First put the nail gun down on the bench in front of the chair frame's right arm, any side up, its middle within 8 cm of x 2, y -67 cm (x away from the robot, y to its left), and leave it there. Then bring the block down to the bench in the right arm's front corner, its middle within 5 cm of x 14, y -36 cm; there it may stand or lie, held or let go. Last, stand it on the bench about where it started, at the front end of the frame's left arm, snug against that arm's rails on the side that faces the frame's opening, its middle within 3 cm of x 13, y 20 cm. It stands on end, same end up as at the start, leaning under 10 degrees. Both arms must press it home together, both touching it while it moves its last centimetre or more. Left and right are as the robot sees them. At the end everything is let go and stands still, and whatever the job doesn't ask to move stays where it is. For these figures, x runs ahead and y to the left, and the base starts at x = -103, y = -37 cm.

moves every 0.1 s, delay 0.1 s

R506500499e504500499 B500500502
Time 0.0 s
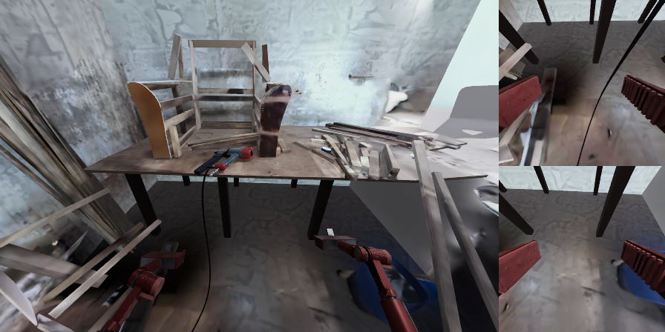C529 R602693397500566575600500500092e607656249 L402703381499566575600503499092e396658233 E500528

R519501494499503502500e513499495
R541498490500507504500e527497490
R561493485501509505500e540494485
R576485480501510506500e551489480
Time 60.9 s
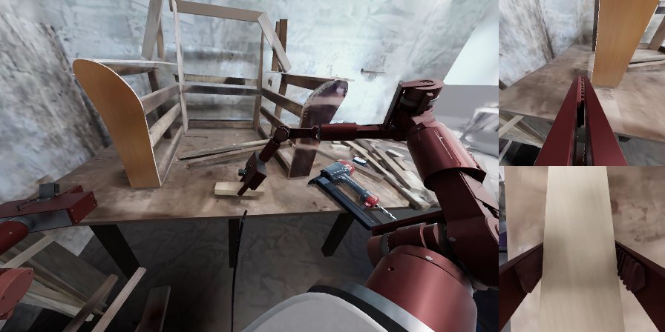C532 R496620390453588501499499600060e617529368 L379584342470525592595500530000e401642221 E464533

R500504501
R500504500
R500504500
R500504500
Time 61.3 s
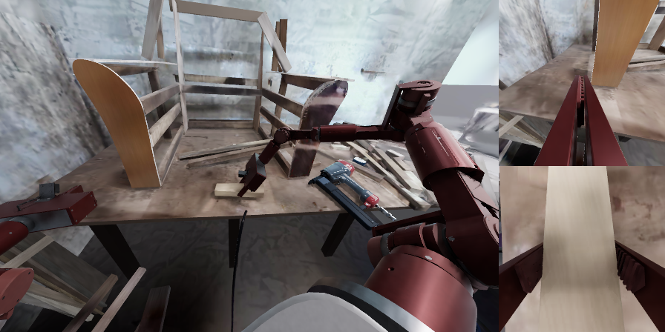C532 R496621390453588500499499600060e617530368 L379584342470525592595500530000e401642221 E464533

R500504500
R500504500
R500504500
R500504500500500501490
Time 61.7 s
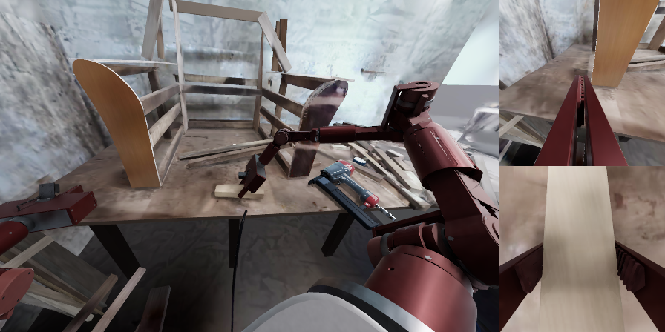C532 R496623390453588501499499600060e617530368 L379584342470525592595500530000e401642221 E464533

R500504500
R500504500
R500504501
R500503501
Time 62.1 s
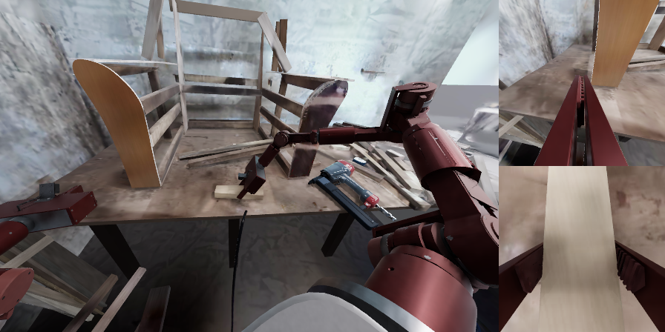C532 R496624390452588500499499600060e617531369 L379584342470525592595500530000e401642221 E464533

hold
hold
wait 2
R501501500500500500529
R501500500500500500529
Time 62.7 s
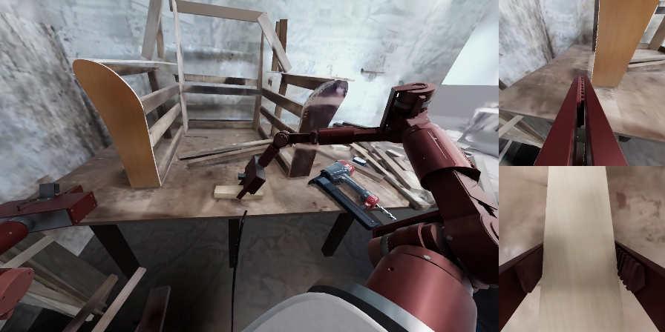C532 R495625390452587500499499600064e616531369 L379584342470525592595500530000e401642221 E464533

R500500499500500500519
R500500500
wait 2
R497494499500500496500
R495488499501501493500
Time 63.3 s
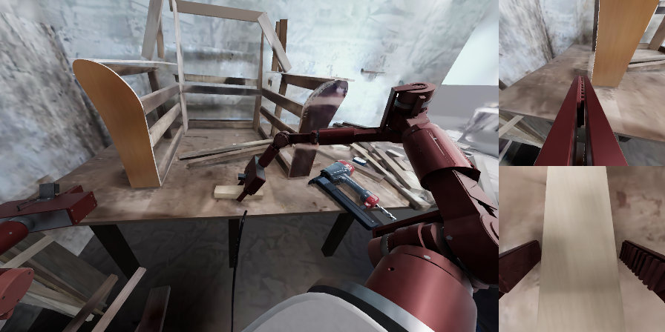C532 R496625390453588500499499600088e615530369 L379584342471525592595500530000e401642221 E464533

R490484500501501489500
R487483499500500485500
R486488499500500485500
R487493498501500487500
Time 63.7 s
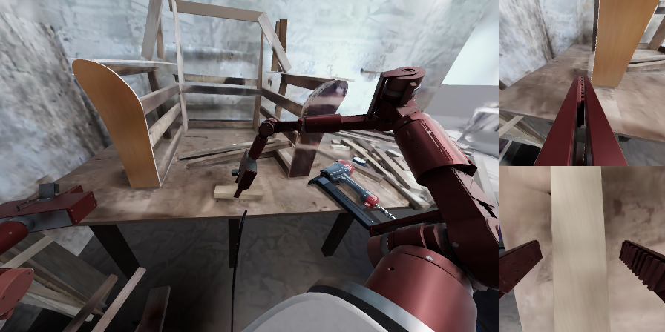C532 R492619390469595502499498600088e601523370 L379584342470525592595500531000e401642221 E464533

R488495499501500490500
R489496499500500489500
R488495499500501488500
R488496498501500490500
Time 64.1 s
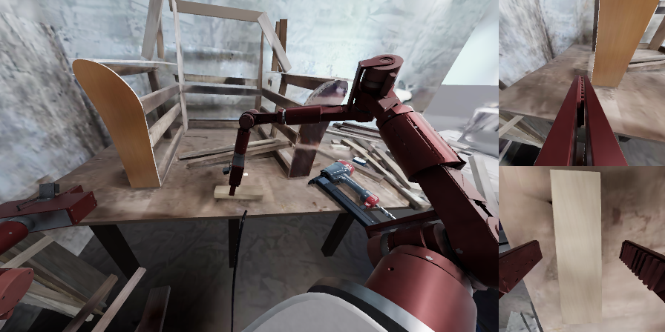C532 R487617390486599502499497600088e583518370 L379584342470525592595500531000e401642221 E464533

R488496498501500490500
R489496499500501489500
R489496499500501490500
R493498499500500494500
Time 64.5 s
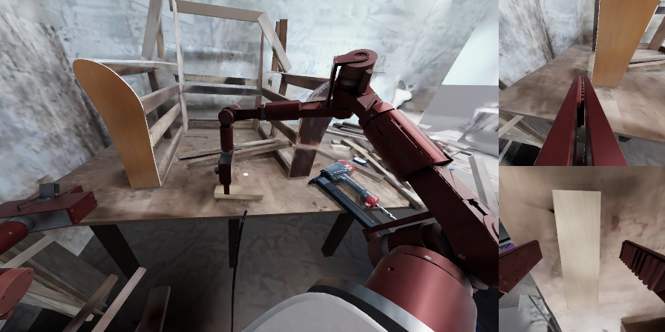C532 R483615389502600503500497600088e567516368 L379584342470525592595500531000e401642221 E464533

R494498499500500494500
R493497499500500493500
R492497499500500493500
R493498499500500494500
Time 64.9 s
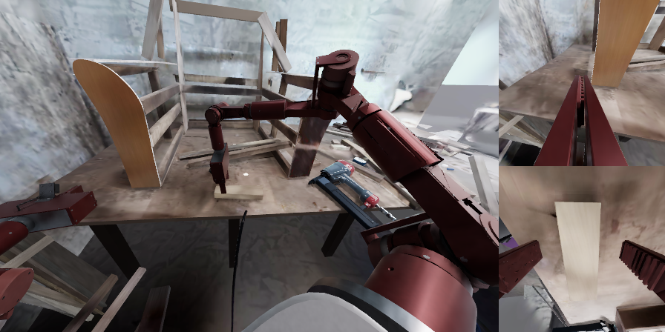C532 R480614389513599503500497600088e556517366 L379584342470525592595500531000e401642221 E464533

R494498499500500494500
R496499499500500497500
R496500499500500497500
R496499500500500496500
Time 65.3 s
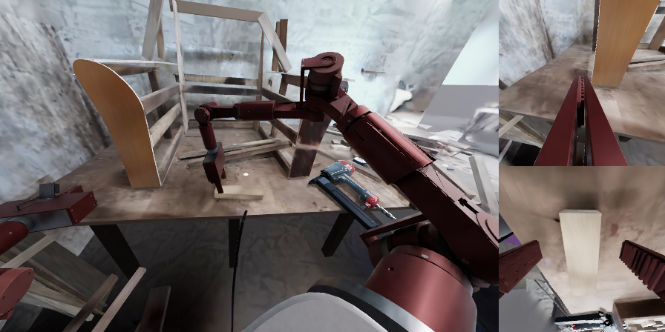C532 R477613389519598503500497600088e548518364 L379584342470525592595500531000e401642221 E464533

R495499499500499496500
R496498499500500496500
R496499499500500496500
R496499499500500497500
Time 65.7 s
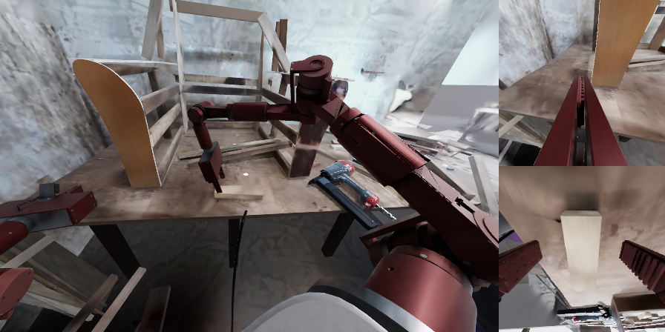C532 R476612388525597503500497600088e542520363 L379584342470525592595500531000e401642221 E464533

R497499500501500497500
R497499500500500496500
R497499499
R497500500500500498500
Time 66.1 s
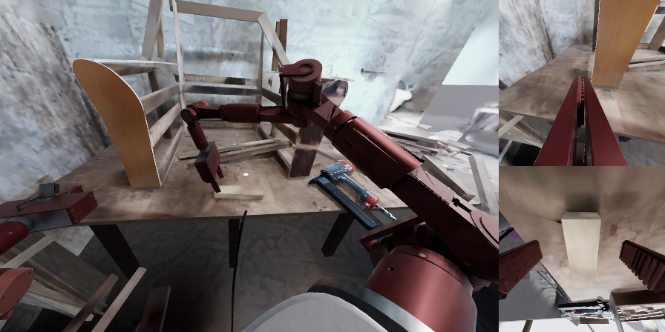C532 R475612388530595503500497600088e536522361 L379584342470525592595500531000e401642221 E464533

R497499500501500497500
R496499499500500496500
R496499500500500496500
R497499500
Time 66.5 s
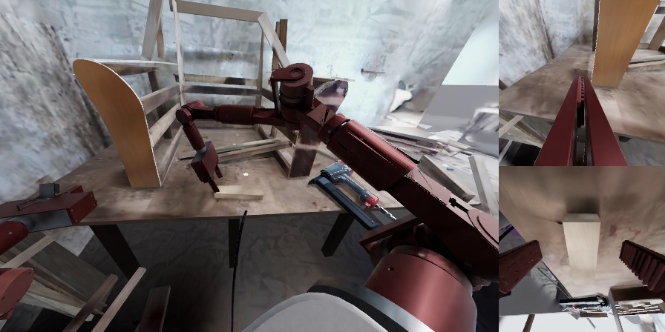C532 R473611388534594503500497600088e532524359 L379584342470525592595500531000e401642221 E464533

hold
hold
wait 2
R503506500
R505511500
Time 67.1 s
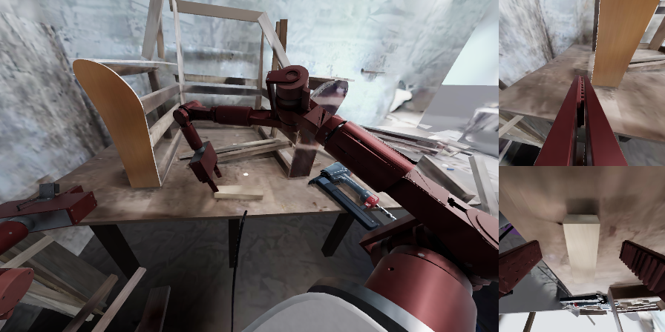C532 R473611388536593503499497600088e530525358 L379584342470525592595500531000e401641221 E464533

R506511500
R506510501
R505509501
R504508501
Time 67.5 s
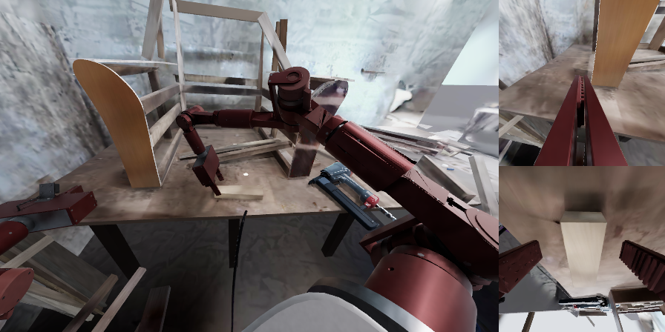C532 R475616388536593503499497600088e532526360 L379584342470525592595500531000e401642221 E464533

R504507501
R504507500
R503506500
R503505501499500501500
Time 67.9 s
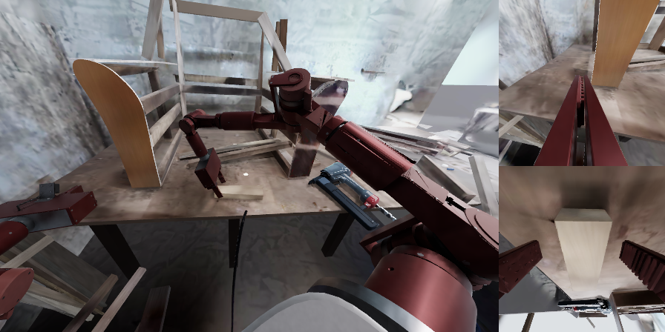C532 R477619388536593503499497600088e533526361 L379584342470525592595500531000e401642221 E464533

R503505501
R502505500
R501503500
R502503500
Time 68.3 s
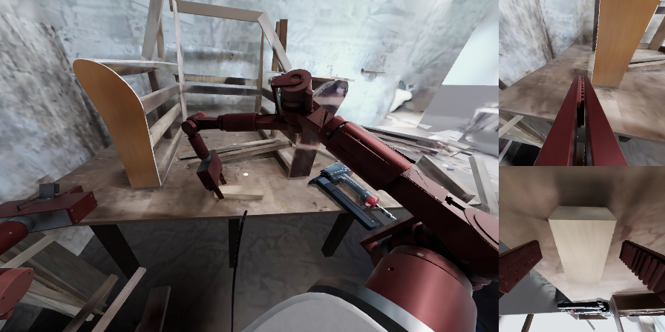C532 R478621388535593503499498600088e535527362 L379584342470525592595500531000e401642221 E464533

R502504500
R502503500
R502503501
R502504501
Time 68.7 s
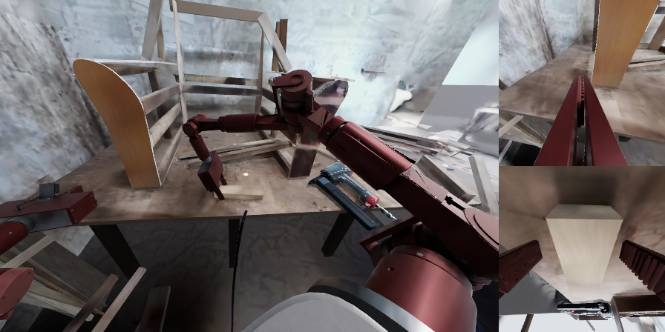C532 R479622388535593503499498600088e535527362 L379584342470525592595500531000e401642221 E464533

R502504500
R502503500
R502503500
R501504500
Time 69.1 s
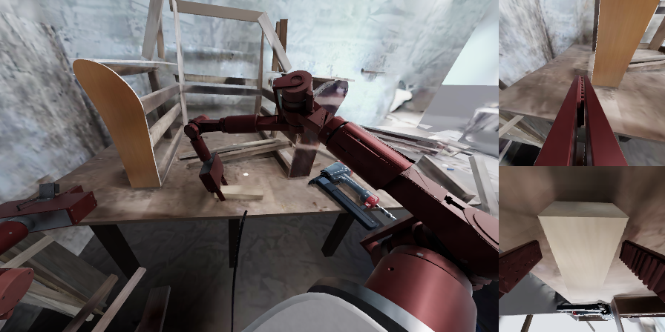C532 R480624388535593503499498600088e536527363 L379584342470525592595500531000e401642221 E464533

R501504500
R501502500
hold
hold
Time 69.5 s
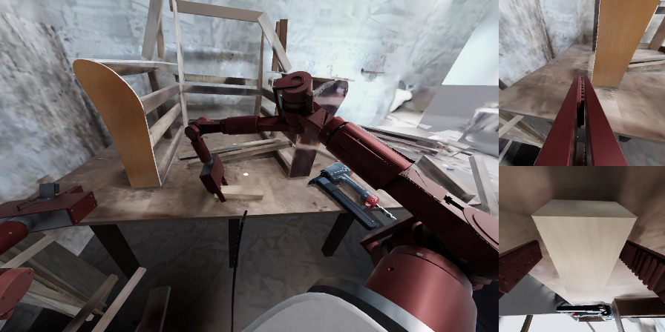C532 R480625388535593503499498600088e536528363 L379584342470525592595500531000e401642221 E464533

hold
R500500501500501500460
R500500500500501500460
R500500500500500500460
R500500500500500500460
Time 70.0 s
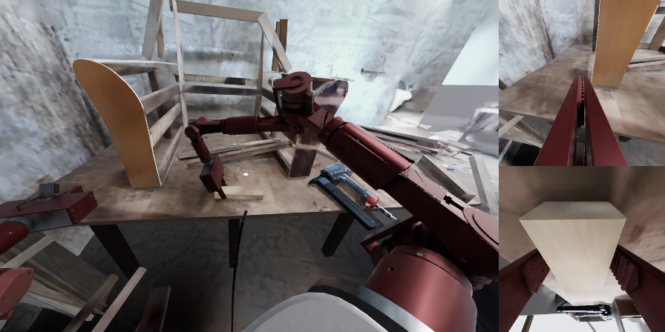C532 R480625388535593503499497600053e536528363 L379584342470525592595500531000e401642221 E464533

R500500500500500500460
R500500500500500500460
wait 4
R500487501
R501475501
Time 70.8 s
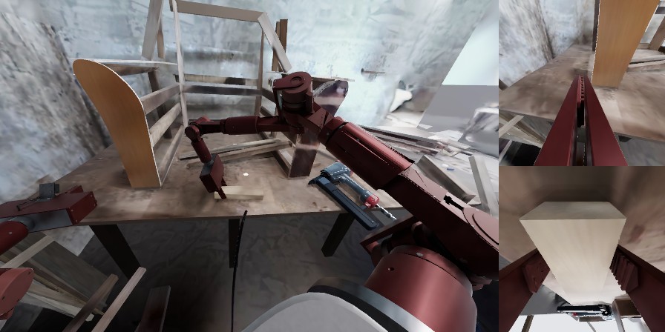C532 R480624388536593503499497600053e537527363 L379584342470525592595500531000e401642221 E464533

R504472502501502507490
R506472503503503513490
R509474505504504516490
R510474506504505518490
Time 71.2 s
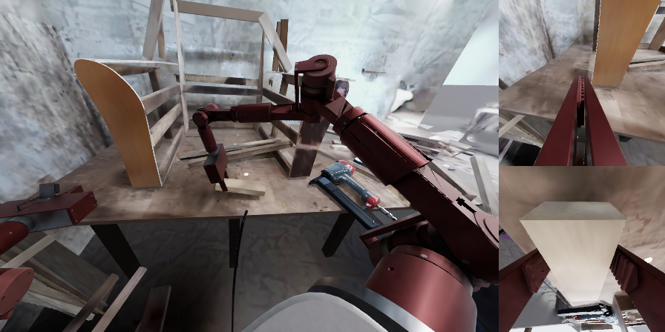C532 R482614390523597505503495600053e549518364 L379584342470525592595500531000e401642221 E464533

R511473506504506518490
R510473505504505517490
R511474506504505517490
R511474506504505518490
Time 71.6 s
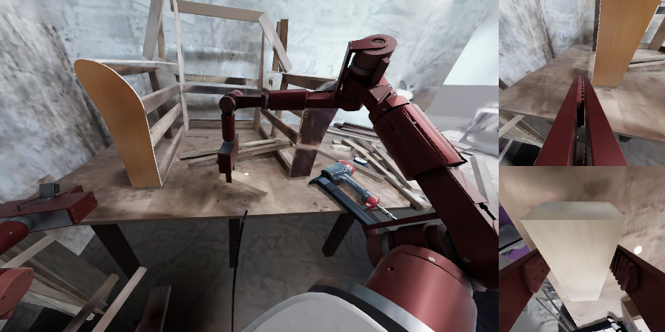C532 R486603391499600509513491599053e574509365 L379584342470525592595500530000e401642221 E464533

R510475505504505518490
R511474506504505518490
R511474505504505518490
R511475505503505517490
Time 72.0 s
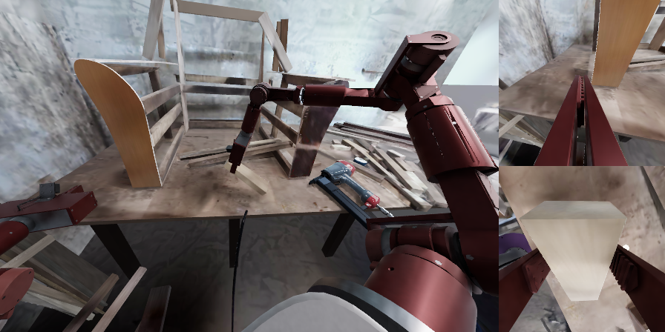C532 R490592393473595516523491597053e598508362 L379584342471525592595500530000e401642221 E464533

R511475506504505517490
R511474506504505518490
R511476505503505517490
R510475505504505517490
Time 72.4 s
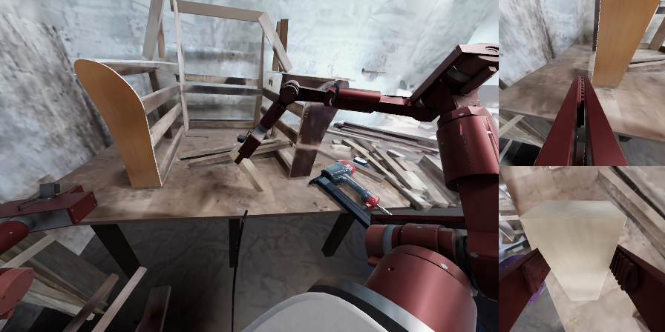C532 R495581396451584523532493594053e620513357 L379584342471525592595500530000e401642221 E464533

R509480504503504513490
R507484503503503510490
R503493502501501505490
R501498501
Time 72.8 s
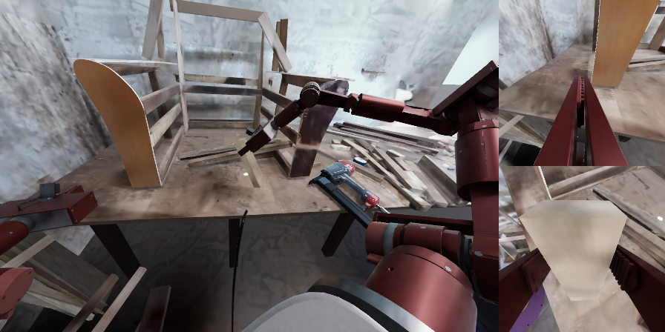C532 R498574397439573530538495592053e632519353 L379584342471525592595500530000e401642221 E464533

hold
hold
hold
R501501501501501500490e501501499
R506504505501503500490e503501498
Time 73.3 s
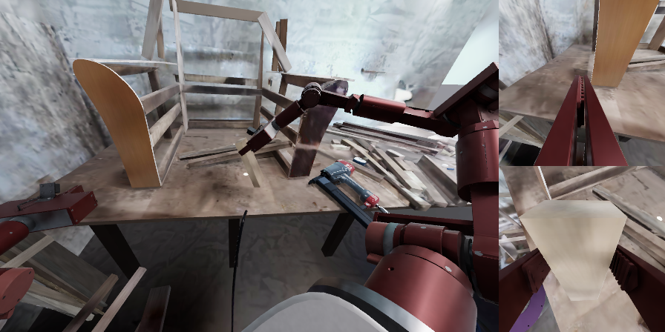C532 R498574398439573530539495592053e634519352 L379584342471525592595500530000e401642221 E464533

R513507510502507499490e506500495
R519509515503510499490e508500493
R524510518504512500490e511501491
R528510521505514501490e512501490
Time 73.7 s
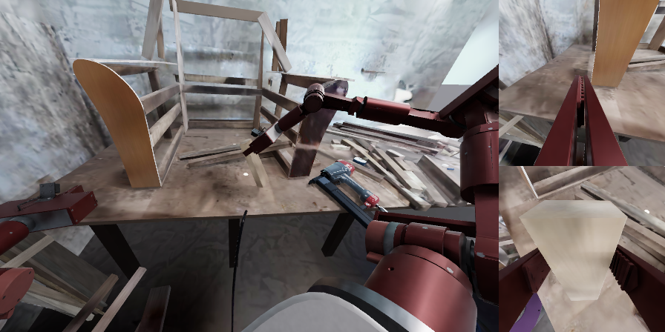C532 R504577403443572539549492587053e636520350 L379584342471525592595500530000e401642221 E464533

R530509523506515501490e513502489
R532508522506515502490e514502489
R533505522507515504490e515503487
R532502521508515506490e515504487
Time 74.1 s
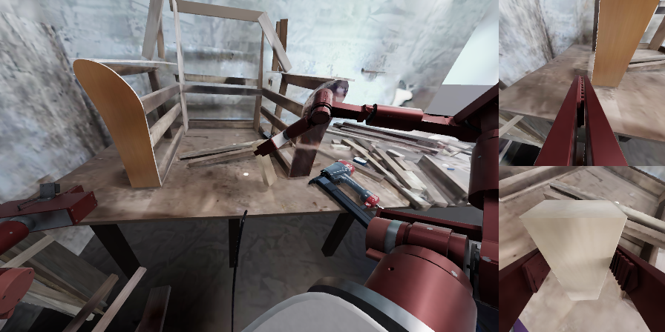C532 R518580412452566557568487572053e642520345 L379584342471525592595500530000e401641221 E464533

R530499519508514507490e515505487
R527498516508512508490e514506488
R524496513508511509490e513506489
R521495509507509508490e512506490
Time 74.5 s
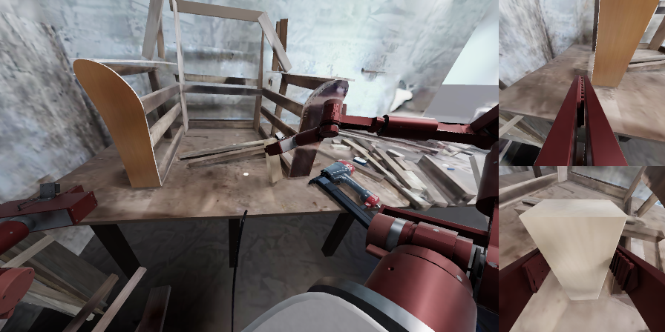C532 R530580420459554574583489554053e648522340 L379584342471525592595500530000e401641221 E464533

R517495507506507508490e511506491
R513495505506505508490e509506492
R509495503505503506490e507505494
R506496502503502505490e505503496
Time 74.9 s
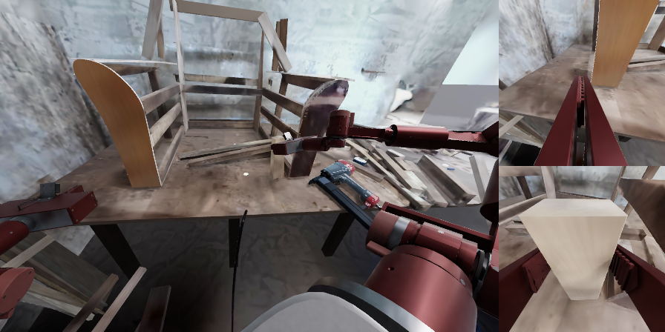C532 R537578423461542582589495545053e652525336 L379584342471525592595500530000e401641221 E464533

R504498501502502503490e503502498
Re500501500
hold
hold
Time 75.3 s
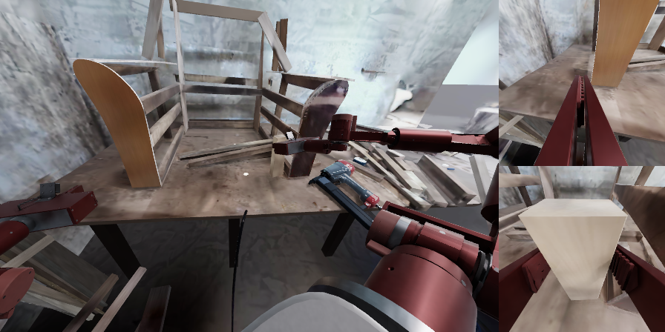C532 R538577424461538584590497543053e654526335 L379584342471525592595500530000e401641221 E464533

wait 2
R501503502
R503507504
R503508505
R503507504
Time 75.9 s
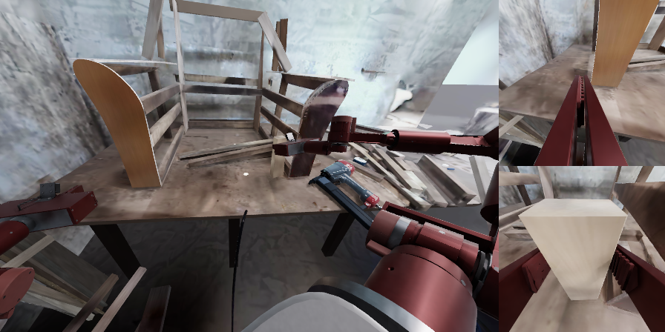C532 R539578424461538584590497543053e654527336 L379584342471525592595500530000e401641221 E464533

R502506503
R502505503
R502505503
R502505502
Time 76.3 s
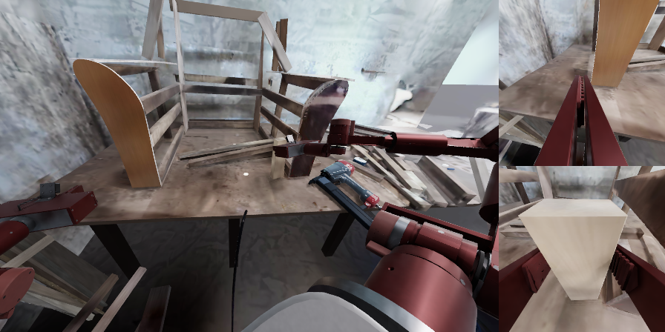C532 R540581426461538584590497543053e654528336 L379584342471525592595500530000e401641221 E464533

R501505501
R500504501
R500504501
R501504501
